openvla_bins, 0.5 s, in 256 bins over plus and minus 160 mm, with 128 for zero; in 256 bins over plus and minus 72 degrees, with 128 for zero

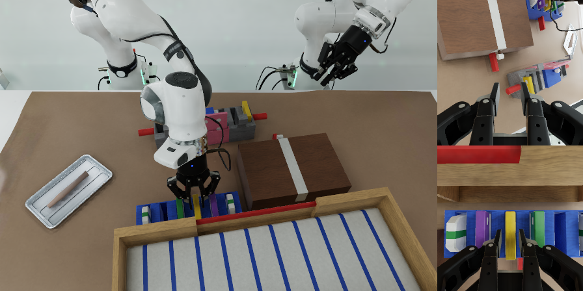R -59 154 814, 6 86 50, -99 13 -10, 29. L 306 -198 910, -59 73 35, -79 -43 -44, 30. Camera 860, 0 -60 -80

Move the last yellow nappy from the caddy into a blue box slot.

164 36 154 111 134 133 102 128 128 128 128 128 128 88
